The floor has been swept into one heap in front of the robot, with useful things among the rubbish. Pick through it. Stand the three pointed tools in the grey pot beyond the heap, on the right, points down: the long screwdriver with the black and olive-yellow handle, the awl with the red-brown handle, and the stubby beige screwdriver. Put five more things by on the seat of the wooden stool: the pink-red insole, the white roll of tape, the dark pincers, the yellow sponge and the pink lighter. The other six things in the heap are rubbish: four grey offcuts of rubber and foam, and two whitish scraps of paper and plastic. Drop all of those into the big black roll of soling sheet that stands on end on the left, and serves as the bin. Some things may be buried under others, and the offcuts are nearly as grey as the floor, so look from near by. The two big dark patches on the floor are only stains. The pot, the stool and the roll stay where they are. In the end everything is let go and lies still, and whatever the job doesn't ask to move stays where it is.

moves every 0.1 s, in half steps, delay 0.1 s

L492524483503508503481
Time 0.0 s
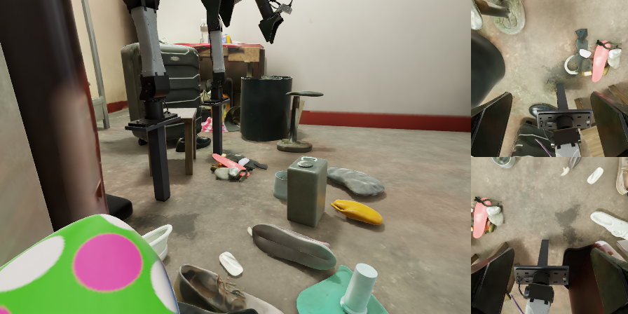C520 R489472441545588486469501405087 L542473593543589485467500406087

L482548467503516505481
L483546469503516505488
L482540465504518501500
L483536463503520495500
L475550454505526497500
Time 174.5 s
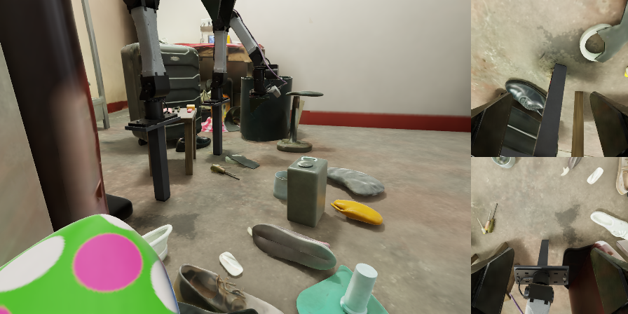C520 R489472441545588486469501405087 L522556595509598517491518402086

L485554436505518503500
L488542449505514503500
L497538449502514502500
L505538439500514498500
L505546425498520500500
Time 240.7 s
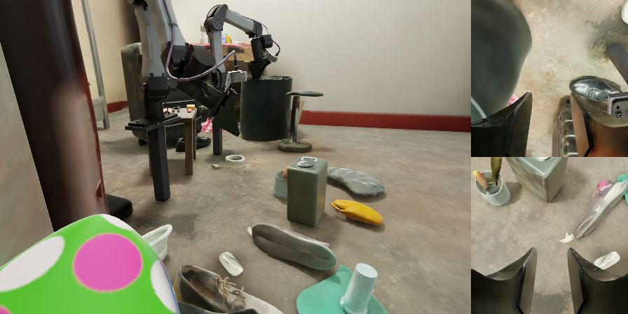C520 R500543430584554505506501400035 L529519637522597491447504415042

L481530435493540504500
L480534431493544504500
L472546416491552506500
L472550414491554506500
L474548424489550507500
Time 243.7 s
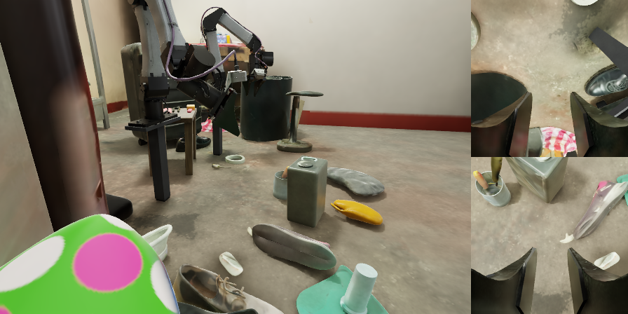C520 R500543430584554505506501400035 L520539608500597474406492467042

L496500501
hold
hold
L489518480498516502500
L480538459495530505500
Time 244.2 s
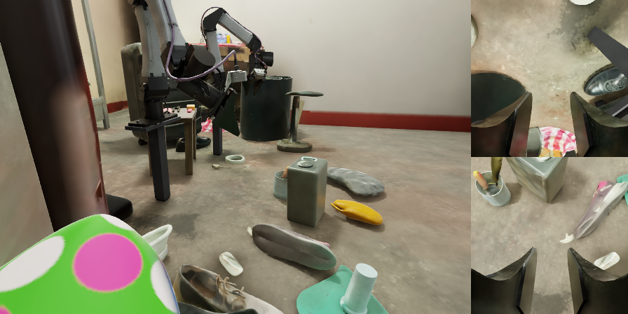C520 R500543430584554505506501400035 L519539608499597474406491467042

L483536463497528505500
L493542459494532501500
L502544454493536495500
L497554441491546496500
L492558438489548496500
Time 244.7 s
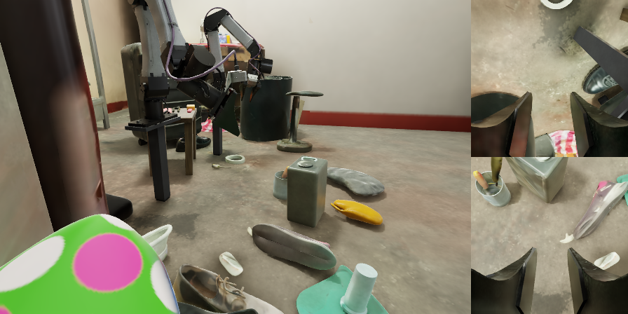C520 R500543430584554505506501400035 L511547599484595473402481490042

L498556439488548492500
L501556440486548493500
L502554438486548491500
L504554437484550491500
L504552437483550489500
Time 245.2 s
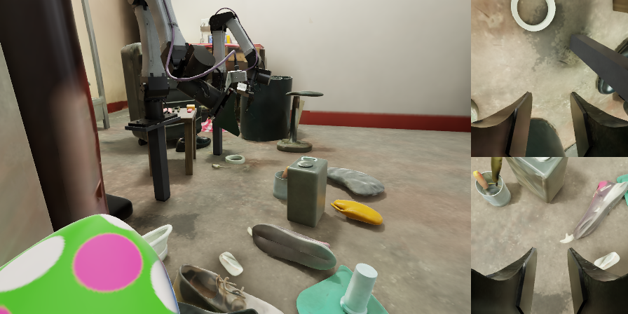C520 R500543430584554505506501400035 L505557588471593476406476523042

L504552437483550489500
L504552436483548489500
L501552434481548490500
L499552433481548490500
L499552433479550490500
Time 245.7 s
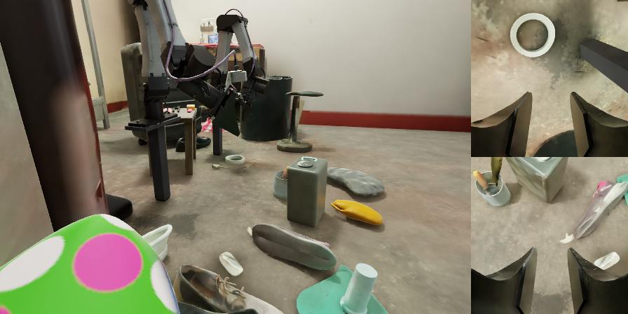C520 R500543430584554505506501400035 L501567578463591482419478555042

L496552431479550490500
L498554429477550491500
L497554425477550491500
L500556418475548489500
L499558414473548490500
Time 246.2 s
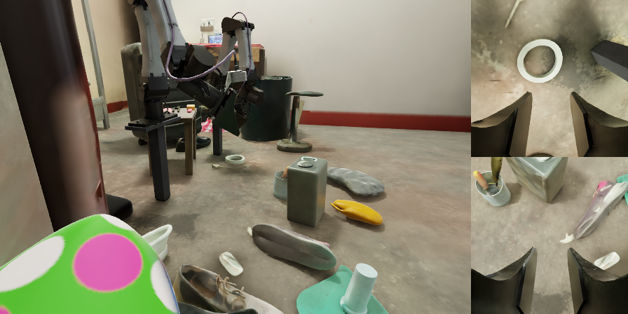C520 R500543430584554505506501400035 L495577569456589491443481580042

L492560414471548490500
L485564419472548492500
L482562424472544492500
L489550433476534493500
L493546442478524493500
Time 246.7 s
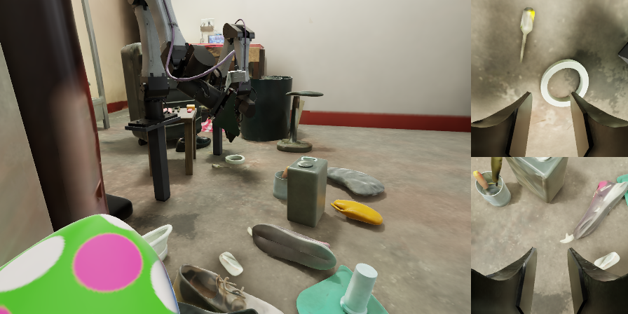C520 R500543430584554506506501400035 L489588561454589497469487594042

L496542448480516494500
L494540456483510496500
L495536460485508495500
L499530461485506495500
L502526463487504497500
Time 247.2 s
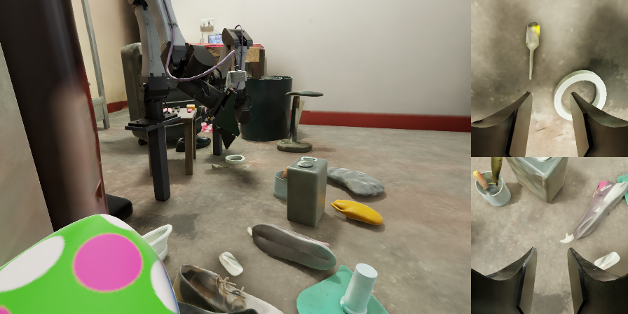C520 R500543430584554506506501400035 L484596557455589498481492598042

L502522465487502497500
L501522467489502498500
L497520470489502498500
L498522472489502498500
L500516473489500498500
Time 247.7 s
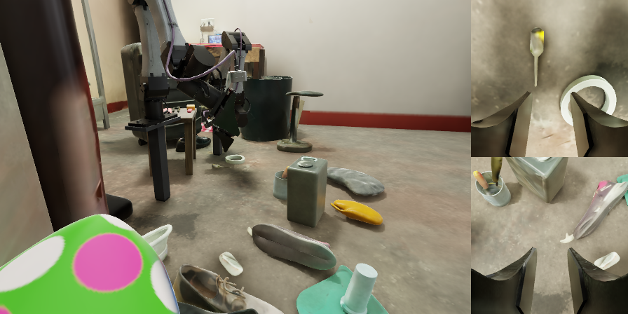C520 R500543430584554506506501400035 L483600555455589498485495599042

L504512474491500498500
L506508474491498498500
L505506476494498499500
L505506478494498499500
L505506478494498499500
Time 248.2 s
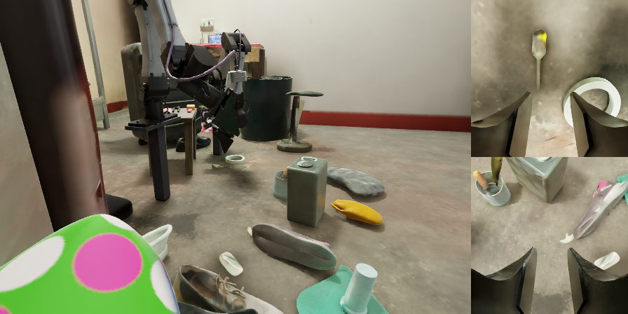C520 R500543430584554506506501400035 L483600554456590497486497599042

L505506485
L502504489
L501502496
hold
hold
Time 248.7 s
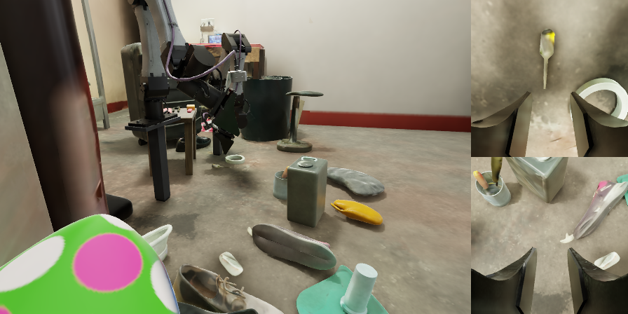C520 R500543430584554506506501400035 L483601552456590494485499599042

hold
hold
L487526497
L472552494500504500500
L463568492
L464566488
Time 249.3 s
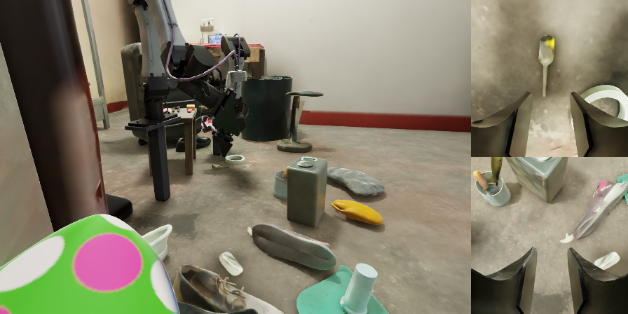C520 R500543430584554506506501400035 L480606553455589496487497599042

L477552481495500497500
L484544475493500497500
L492526481493500497500
L497512488
L501500494
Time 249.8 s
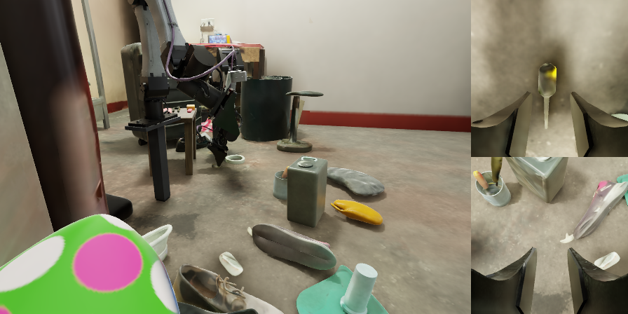C520 R500543430584554506506501400035 L475616551456590497489498599042

hold
L496504501
L494512501
L490518500
L488520501
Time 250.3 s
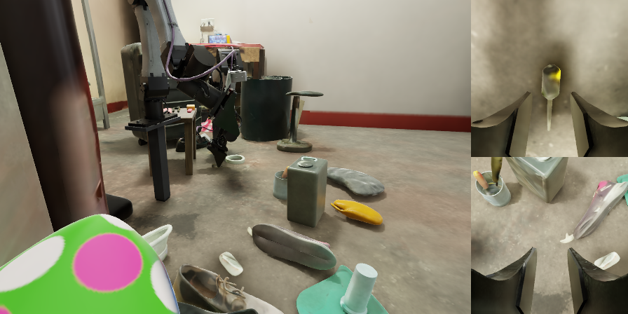C520 R500543430584554506506501400035 L475618550456590496489499599042

L489520498
L491518496
L495512495
L497506497
L499502496498498500460
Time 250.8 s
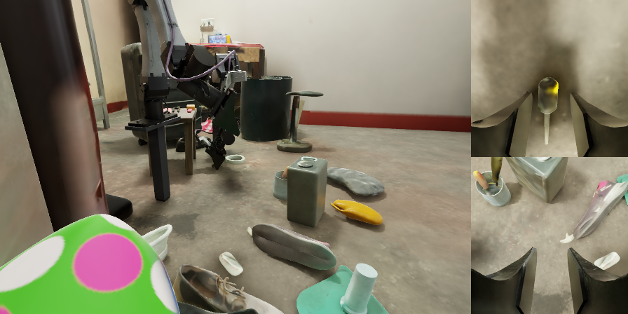C520 R500543430584554506506501400035 L473621551456590496489499599042

L499502496498500500460
L498502500500500500476
L500502502500500500480
L500502502500500500480
L500502502500500500480
L515500501
L531500499
L552492496
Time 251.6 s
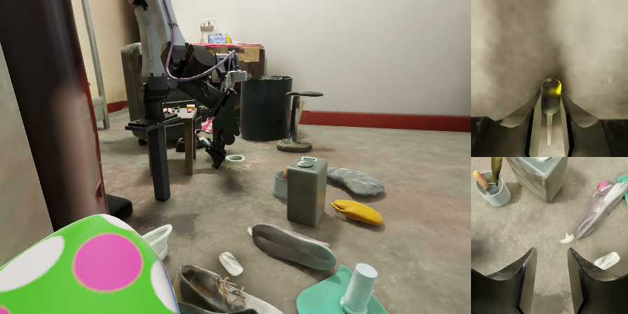C520 R500543430584554506506501400035 L473621550456590495488500599020

L575484497
L572448500501506496490
L560410501503508493490
L536372498501510494490
L520354506503510495490
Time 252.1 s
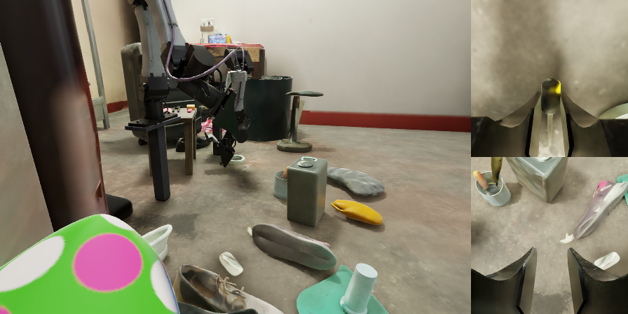C520 R500543430584554506506501400035 L484615546455589491485502599020

L506398525510508498490
L502446534512506499490
L499482541515504501490
L501490539514504499490
L503490530510504498490
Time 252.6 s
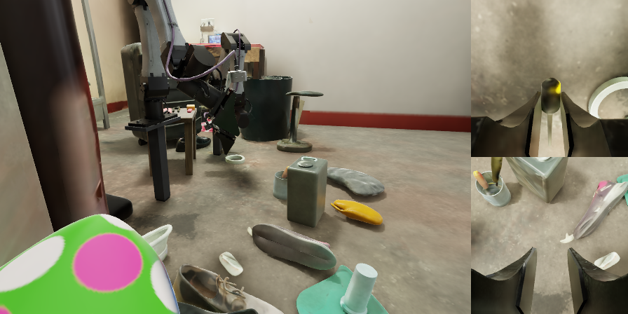C520 R500543430584554506506501400035 L484600545455589491487503599020

L506490527508504498490
L506490519506502499490
L508490508
L506492499
L503494495
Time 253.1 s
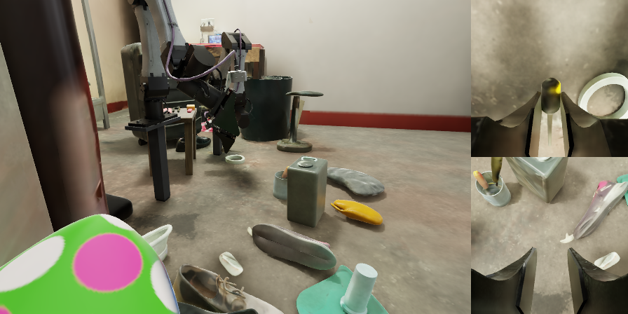C520 R500543430584554506506501400035 L485599549455589496488499599020

L502498498
hold
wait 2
L516486488496490499490
L530470479491480498490
L533466466485466499490
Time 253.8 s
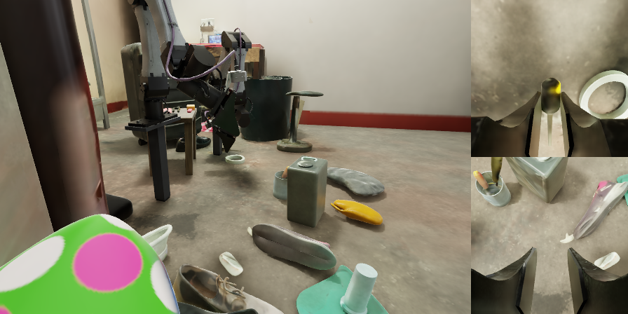C520 R500543430584554506506501400035 L485599548456590495488499599020

L526470459482456502490
L514480452481450504490
L511482440475448506490
L516480427468444505490
L520474419464444504490
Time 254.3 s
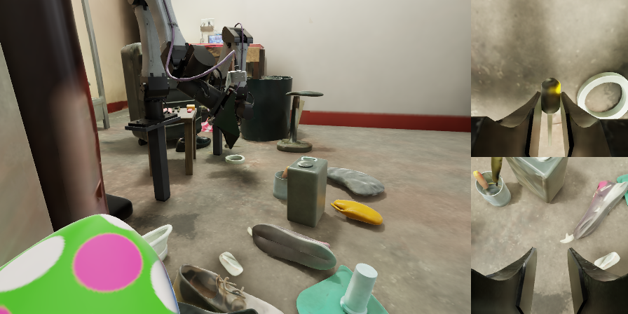C520 R500543430584554506506501400035 L490594546460589479464505593020

L523472415464442502490
L524470410462442503490
L526468408461442501490
L526468406461444501490
L527466405460444497490
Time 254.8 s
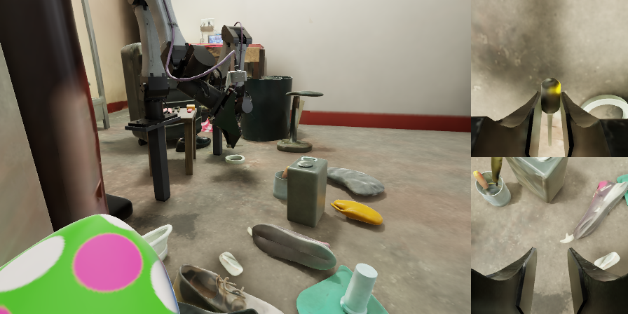C520 R500543430584554506506501400035 L492591540470586458435514574020

L527466405460444495490
L529466411460442495490
L530468415460442497490
L529470420461442499490
L527470422461442501490
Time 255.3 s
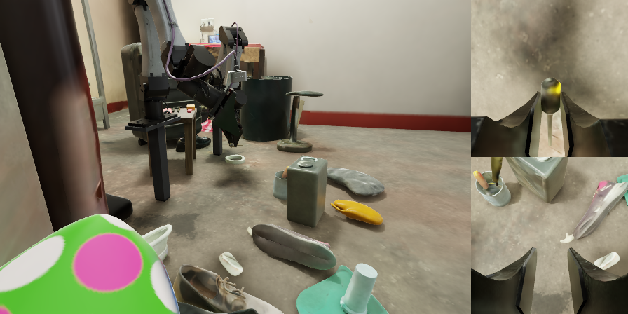C520 R500543430584554506506501400035 L495587529489578439416525548020

L527468422461442501490
L527466422459440501490
L529464421459440499490
L531462419456440498490
L532460417454440494490
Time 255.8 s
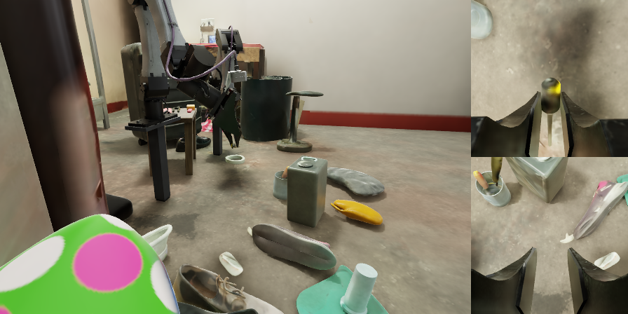C520 R500543430584554506506501400035 L497585522510571431406529516020

L532458417451440493490
L530458425451440491490
L529458432450438489490
L529456438448438487490
L530456442448440487490
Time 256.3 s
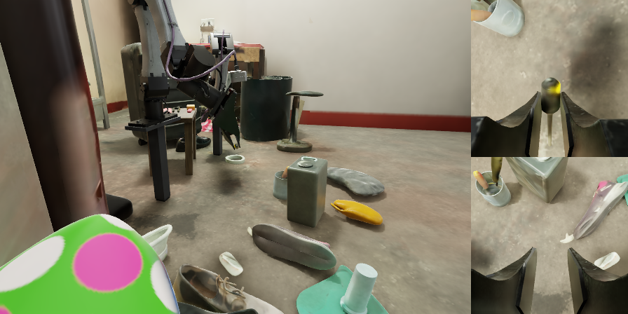C520 R500543430584554506506501400035 L500583514535560428408535484020

L530458442446440488490
L532460441443440486490
L538464432442442489490
L541468429440444489490
L552472422441450493490
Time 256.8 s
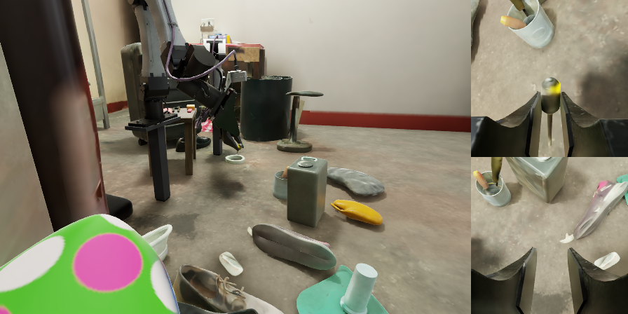C520 R500543430584554506506501400035 L505581505561543434421537451020

L558476421441456495490
L554480430448462498490
L563482434451468499490
L572486440454470498490
L576492439457474500490
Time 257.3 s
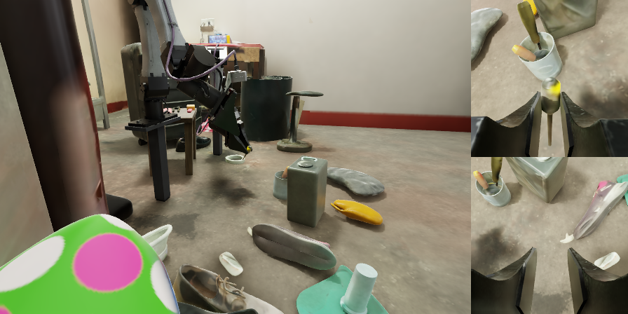C520 R500543430584554506506501400035 L514579490576526440435526429020

L556496456463480500490
L555496461467484499490
L561498461469484499490
L574500454467484497490
L560500466471486498490
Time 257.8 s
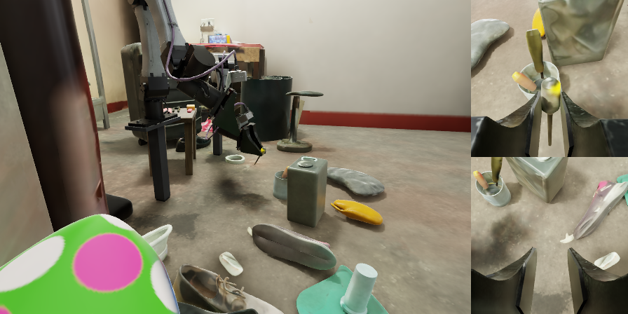C520 R500543430584554506506501400035 L527578481582517445443516419020

L561500472471490498490
L559502470473492498490
L564500465470492497490
L559500470472494496490
L546508479474496496490
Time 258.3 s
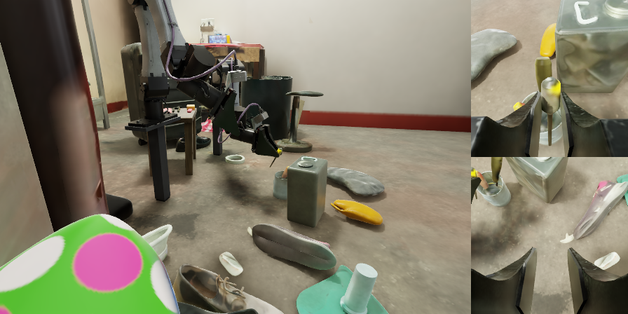C520 R500543430584554506506501400035 L542576475587511452451509413020

L533514484477500497490
L525518486479500497490
L522514487479500497490
L520510487479500497490
L516506488479502497490
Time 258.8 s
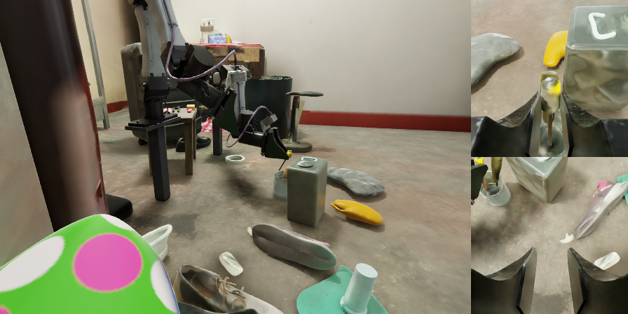C520 R500543430584554506506501400035 L549578473589508454454506412020

L514508491479502497490
L514508491479502497490
L514510491478500495490
L508506492479500497490
L503504493481502496490
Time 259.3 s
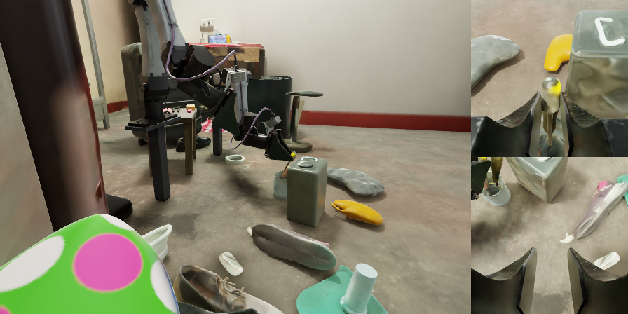C520 R500543430584554506506501400035 L553579473589506455455504411020

L499502494483502496490
L499500494481502496490
L499500494481502496490
L497500495483502496490
L497496497483502498490
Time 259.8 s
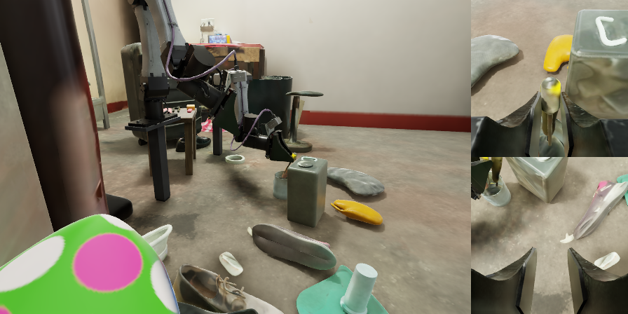C520 R500543430584554506506501400035 L553581472589506455454504411020

L499486496483502496490
L500474492481502496490
L502470491483500496490
L501478494489500496490
L502488498493500497490
